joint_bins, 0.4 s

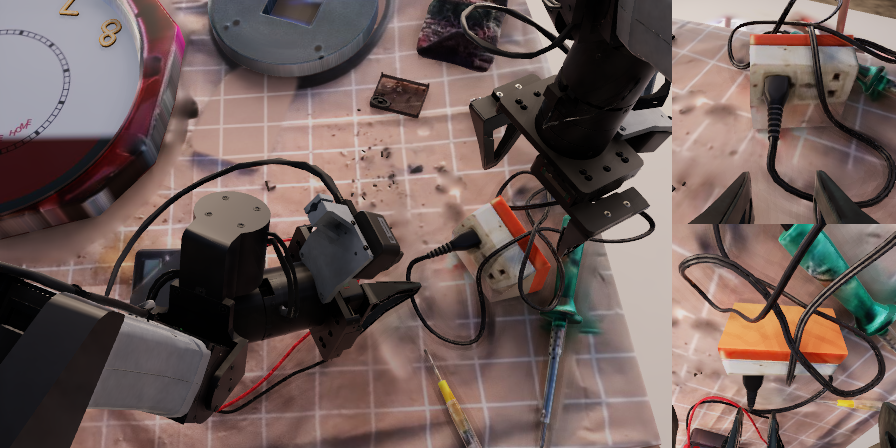R joints 9 107 88 -76 -13 69, 319 -140 109, -11 21 -97, -87 -49 -1, 98. L joints -25 102 26 44 40 19, 287 -24 43, 32 -85 -41, -93 -37 4, 33. Camera -9 1 716, 46 4 -89, -5 -100 -6

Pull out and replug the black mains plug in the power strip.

128 128 128 128 128 128 255 128 128 127 129 128 127 84
